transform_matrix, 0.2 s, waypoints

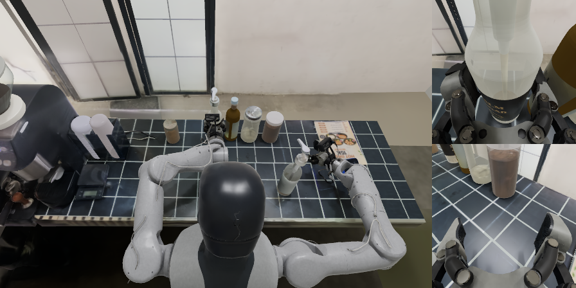R 524 -419 135, 74 63 -24, 64 -77 0, 104. L 690 30 142, 99 5 -15, 5 -100 1, 77. Camera -135 33 1117, 57 -1 -82, 0 -100 1
right matrix: 0.183 0.644 0.743 0.524 0.152 -0.765 0.626 -0.419 0.971 -0.002 -0.238 0.135; gripper: 0.104
left matrix: 0.147 0.053 0.988 0.690 0.014 -0.999 0.051 0.030 0.989 0.006 -0.148 0.142; gripper: 0.077

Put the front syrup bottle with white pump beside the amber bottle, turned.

right matrix: 0.184 0.644 0.743 0.524 0.153 -0.765 0.625 -0.419 0.971 -0.002 -0.239 0.134; gripper: 0.105
left matrix: 0.144 0.061 0.988 0.691 0.007 -0.998 0.060 0.029 0.990 -0.002 -0.144 0.132; gripper: 0.065
